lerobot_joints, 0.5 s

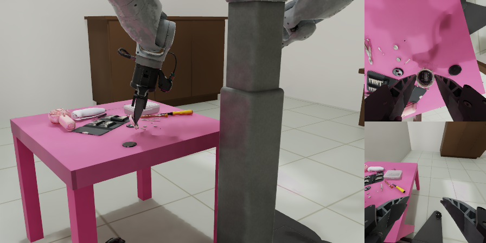R joints -139 -76 87 -108 8 4 -1, 244 -199 165, 78 13 -61, 16 -99 0, 79. L joints 79 -55 -25 -85 64 28 -64, 241 203 47, 11 22 -97, -88 47 1, 41. Camera -669 613 323, 81 -51 -28, -53 -85 0
{"right_j1.pos": -139.0, "right_j2.pos": -76.4, "right_j3.pos": 86.5, "right_j4.pos": -108.0, "right_j5.pos": 7.8, "right_j6.pos": 3.6, "right_j7.pos": -1.3, "right_grip.pos": 100, "left_j1.pos": 79.3, "left_j2.pos": -54.5, "left_j3.pos": -24.8, "left_j4.pos": -85.1, "left_j5.pos": 64.2, "left_j6.pos": 28.3, "left_j7.pos": -63.6, "left_grip.pos": 52}

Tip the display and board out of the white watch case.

{"right_j1.pos": -139.0, "right_j2.pos": -76.4, "right_j3.pos": 86.5, "right_j4.pos": -108.0, "right_j5.pos": 7.8, "right_j6.pos": 3.6, "right_j7.pos": -1.3, "right_grip.pos": 100, "left_j1.pos": 78.7, "left_j2.pos": -58.9, "left_j3.pos": -20.3, "left_j4.pos": -81.9, "left_j5.pos": 73.8, "left_j6.pos": 36.1, "left_j7.pos": -67.2, "left_grip.pos": 43}
